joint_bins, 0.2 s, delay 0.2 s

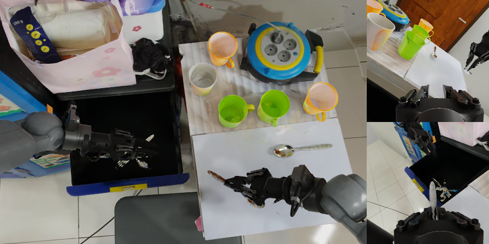R joints 4 -18 -66 135 64 -18 -34, 252 -151 394, 20 73 -65, 85 -46 -25, 12. L joints 131 46 -55 -100 -105 -9 48, 356 42 386, -10 -92 -37, -80 -15 59, 30. Camera 160 -29 1373, 26 -2 -97, -6 -100 0

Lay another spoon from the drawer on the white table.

117 154 134 126 79 114 93 0 119 136 136 128 155 145 106 102
